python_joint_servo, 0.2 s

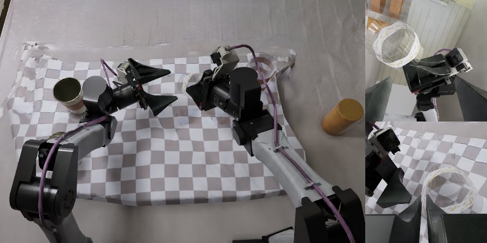R joints 16 87 56 12 -23 20, 410 -51 147, 73 62 -30, 47 -77 -44, 6. L joints -11 112 57 55 54 -112, 417 7 159, 42 -91 1, 34 16 93, 87. Camera 7 -23 855, 40 0 -92, -5 -100 -2
right.servo_j([0.283, 1.519, 0.980, 0.202, -0.401, 0.344])
right.gripper.move(0.006)
left.servo_j([-0.194, 1.950, 1.002, 0.954, 0.943, -1.959])
left.gripper.move(0.087)

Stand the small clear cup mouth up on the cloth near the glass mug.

right.servo_j([0.269, 1.534, 1.124, -0.067, -0.314, 0.272])
right.gripper.move(0.000)
left.servo_j([-0.190, 1.928, 0.971, 0.944, 0.964, -1.953])
